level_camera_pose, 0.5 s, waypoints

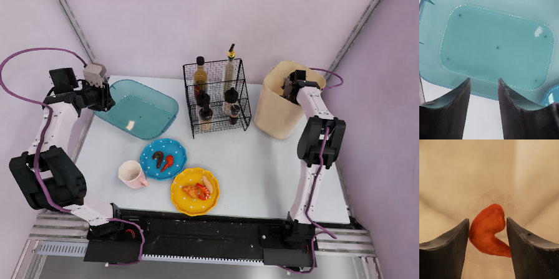R 338 807 591, -4 95 31, 99 7 -11, 42. L -371 658 561, 23 59 77, 96 -1 -28, 30. Camera 864, 2 86 51, 100 -2 0
R584702398496595531599507489042 L407664390523559577596499472030

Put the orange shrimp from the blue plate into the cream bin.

R584701398497595532599507490058 L407665390524558578596499471029
